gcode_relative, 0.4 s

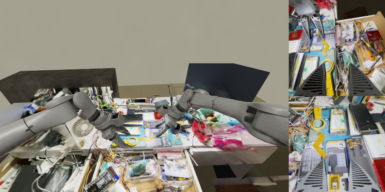R 598 -59 23, 4 51 -86, 100 -4 2, 73. L 460 128 110, 13 -48 -87, -99 0 -15, 70. Base. Camera 50 25 666, 84 1 -54, 0 -100 -1

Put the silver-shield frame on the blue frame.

T1 G91 G1 X-0.2 Y1.1 Z-0.3 A0.2 B0.0 C0.3 S74.4
T2 G91 G1 X0.0 Y0.0 Z0.0 A0.0 B0.0 C0.0 S70.0
